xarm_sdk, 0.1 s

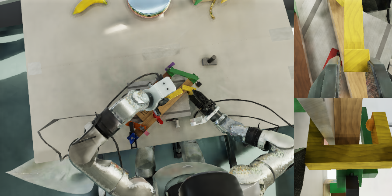R 295 -89 79, 77 63 1, -1 0 100, 69. L 277 25 161, 14 -60 -79, -90 -40 14, 17. Camera 176 101 833, 16 -2 -99, -10 -99 0
right.set_servo_cartesian([294.8, -88.7, 78.7, 89.7, 0.2, 129.4])
right.set_gripper_position(716)
left.set_servo_cartesian([277.2, 25.0, 160.5, 169.7, -36.9, -59.9])
left.set_gripper_position(182)

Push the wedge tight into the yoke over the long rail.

right.set_servo_cartesian([294.7, -88.6, 78.7, 89.7, 0.2, 129.4])
right.set_gripper_position(289)
left.set_servo_cartesian([271.9, 11.0, 145.8, 175.5, -39.2, -68.1])
left.set_gripper_position(0)
